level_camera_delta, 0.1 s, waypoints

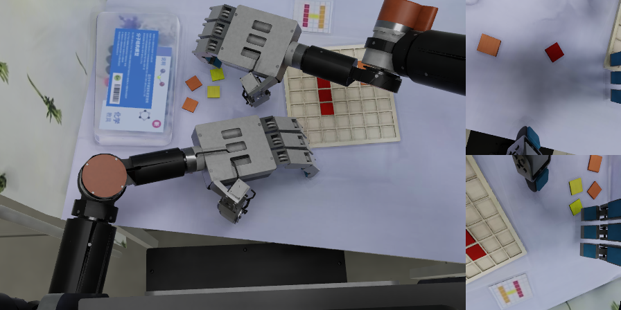R 20 861 416, 21 97 13, 53 0 -85, 75, tips -101 -52 143, -122 -144 145, -95 -161 142, -67 -177 139. L 31 873 187, -15 98 -13, 66 19 73, 142, tips -105 37 147, -155 202 129, -125 219 128, -94 234 127. Camera 907, 0 96 28, 100 0 0

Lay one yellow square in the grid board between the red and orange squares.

R494501498501501501504t500500500i500500500m501502500r501502500 L500499500499500500501t500501500i501498501m501498501r500499500
